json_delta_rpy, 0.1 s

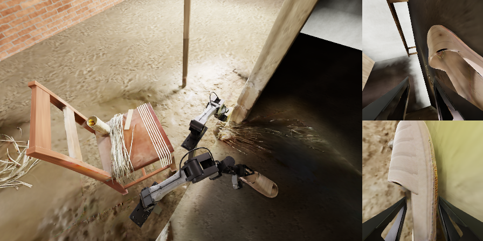R -47 -752 -386, -33 -48 -81, -94 24 24, 62. L -388 -217 -10, -88 -44 -19, 23 -4 -97, 46. Camera -194 230 966, 30 -45 -84, -83 -56 1

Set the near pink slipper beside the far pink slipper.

{"right": {"position": {"x": -0.1, "y": -0.6, "z": 0.3}, "grip": 0.63}}
